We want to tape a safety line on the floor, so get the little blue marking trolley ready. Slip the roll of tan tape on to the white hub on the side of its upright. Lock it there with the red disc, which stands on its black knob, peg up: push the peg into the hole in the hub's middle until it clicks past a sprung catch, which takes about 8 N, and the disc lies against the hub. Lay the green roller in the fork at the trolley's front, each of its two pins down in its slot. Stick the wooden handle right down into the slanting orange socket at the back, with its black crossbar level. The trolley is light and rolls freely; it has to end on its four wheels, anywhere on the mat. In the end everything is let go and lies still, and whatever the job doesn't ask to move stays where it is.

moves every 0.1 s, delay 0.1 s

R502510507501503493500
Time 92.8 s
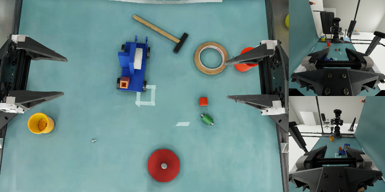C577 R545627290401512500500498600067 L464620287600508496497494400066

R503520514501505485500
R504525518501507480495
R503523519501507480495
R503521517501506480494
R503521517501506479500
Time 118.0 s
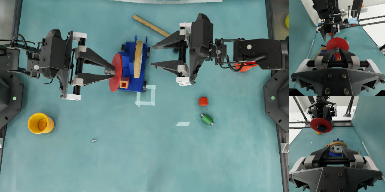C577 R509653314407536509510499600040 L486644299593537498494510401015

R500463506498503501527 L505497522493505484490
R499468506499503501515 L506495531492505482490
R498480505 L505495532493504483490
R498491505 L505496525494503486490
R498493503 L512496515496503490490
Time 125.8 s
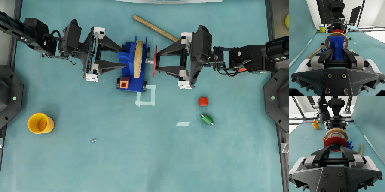C577 R512671315407534510511501599038 L492671315599512488488500401021

R501502499 L500499500500500500489
R501502499 L500499500500500500489
R501502500 L500499500500500500489
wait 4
R498501501500501500490
R495502502500502501490
R493501502
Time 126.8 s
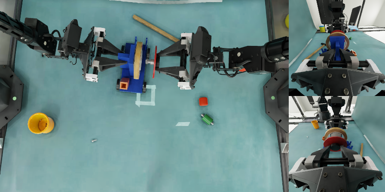C577 R512672315407535510511501599038 L492671315598512487487499401012

R491499502
R490497502
R490496502
R490497502
R489498501
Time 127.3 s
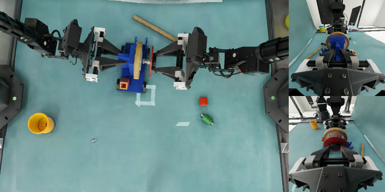C577 R509673316407535511512501599038 L492671315598512487487499401012

R488497502
R488497501
R490498501
R489499500
R490499500
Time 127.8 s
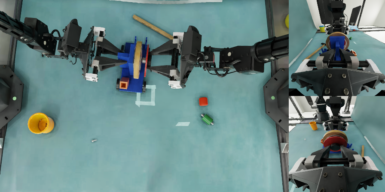C577 R506672316407534512513501599038 L492671315598512488488499401012

R491499500
R491499500
R489500500
R489499500 L500499498
R500500500 L501499498
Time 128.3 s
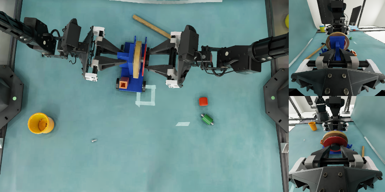C577 R505672317407534512513501599038 L492671315599512488488499401012

R500500500500500500490 L502499497
L503499497
L502499496
L502499496
R498496499 L503499497
R497491499500500502490 L502500496
R498493500 L502499496
R498495500500500501490 L503499497
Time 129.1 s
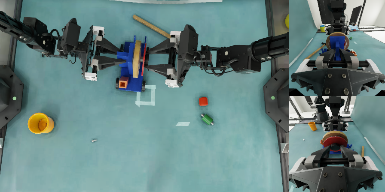C577 R504672317407535512513501599038 L492671316599512488488499401012

R498497499 L503499497
R498499499500500500490 L502499497
R498499499 L502499497
R498498499 L502500497
R498498500 L502499497
R498498500 L502499496
R498498500 L502500497
R498498499 L502500496
R498498500 L502500497
R498499499 L503498497
R498497500 L503499497
R497494500500500502490 L502499497
R496491500 L502499497
R496489500500500503490 L502499497
R494488500501499504490 L502499497
R492487500501499504490 L502500497
R490486501500500504490 L502500497
R488485501500500505490 L502500497
R486486501500500505490 L502499497
R484486501501499504490 L503499497
R486488501501500504490 L502499497
R487489503500500504490
R487488503500500504490
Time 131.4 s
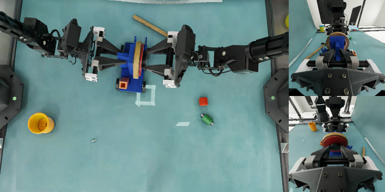C577 R503672317407534512513501599038 L492671315598512488488499401012

R488489502500500504490 L502499498
R489489501500500504490 L502499497
R489488500500500504490 L502499497
R489488500501500504490 L502499497
R489488501500500504490 L502499496
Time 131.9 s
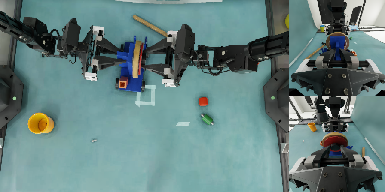C577 R502672318407534512514501599038 L492671316599512488488499401012

R489488500500500504490 L502499497
R489488500500499504490 L502499496
R493491500500500503490 L502499496
R497494502500500502490 L502499496
R499496501500500501520 L502499496
R501498501500500500520 L502499496
R501497501500500501517 L502499496
R500497501 L502499498
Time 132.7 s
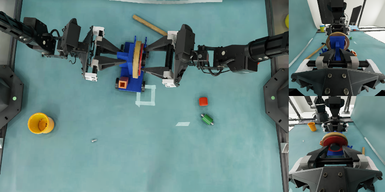C577 R502672318407534512514501599055 L492671316599512488488499401012

R512500499500500500500 L502499497
R523503498499500499500 L502499498
R533499492497500497500
R536493489494501497500 L500499505
R527492491495501498500 L499499505
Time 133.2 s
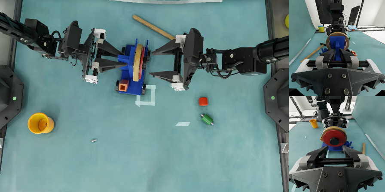C577 R510674314408538510512503599056 L492671313598512486486499401012

R522496487491502494500 L500499504
R521499481487502490500 L499500504
R522500476485503487500 L499500503
R522502474486503486500 L500500503
R522502473487504485500
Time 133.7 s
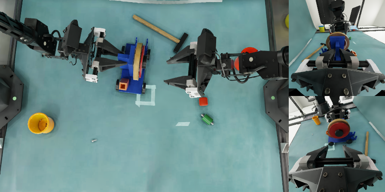C577 R521673307414551506518519597056 L492671314598512487487500401012

R523502473488505484500
R525503472489506483495
R525503472491506483495
R526503471494507482495
R526503471495508482500
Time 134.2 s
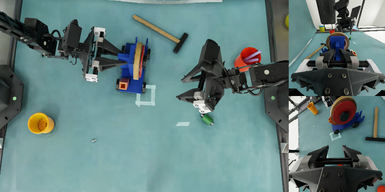C577 R530674295428569502532531590052 L492671314598512487487500401012

R526501472497510482500
R526501475500512482500
R516499485502507489500
R513498488505506491500
R512498490505508491500
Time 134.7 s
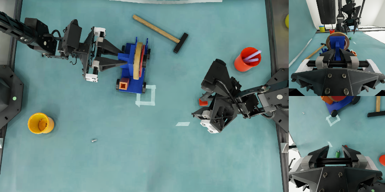C577 R544677282451587508553522582050 L492671315598512487487500401012

R514500488506507491500
R508500492505505494500
R506500494505504495495
R505500495506504496495
R505500495506503496500
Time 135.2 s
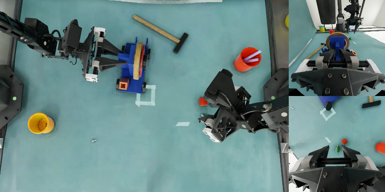C577 R550677277462591517562511577047 L492671315598512487487500401012

R504499495506503497500
R503499496506503497500
R504499496505503497500
R503499496505503497500
R502499497504502498500
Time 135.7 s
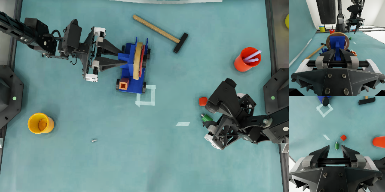C577 R553677275468592525566503575046 L492671315598512487487500401012

R500499499503501499500
R498499501
R497499501
R497498501
R497498502
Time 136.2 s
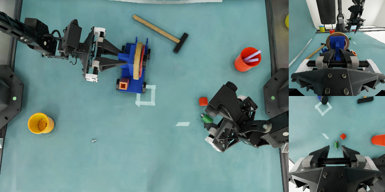C577 R554678274470592527567500574046 L492671315598512487487500401012

R498499501
hold
hold
hold
hold
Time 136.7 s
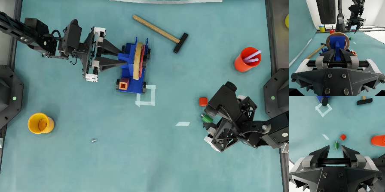C577 R553677274470591528567499574046 L492671315598512487487500401012

R499515502
R499530503501499501500
R501536505
R504534504500499499500
R505532503
R505521503
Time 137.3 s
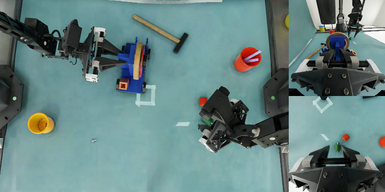C577 R551688274468591528567501574046 L492671315598512487487500401012

R505511504
R505505505
R506504505
R506503505
R504502504
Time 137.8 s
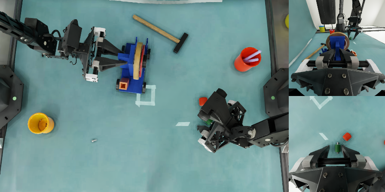C577 R552692274468591527566500575046 L492671315598512487487500401012

R502501503500501499460
R502501502500501499460
R501500501500501500470
R501500500500500500481
R501500500500500500481
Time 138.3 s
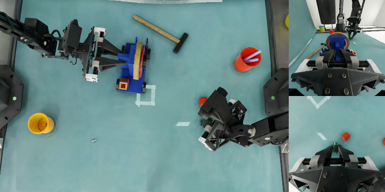C577 R553692275469591528567500574020 L492671315598512487487500401012

R500500500500500500481
R497477506498504499490
R494454511497508499490
R487445526496510497490
R483450538495510493490
R483462541493508493490
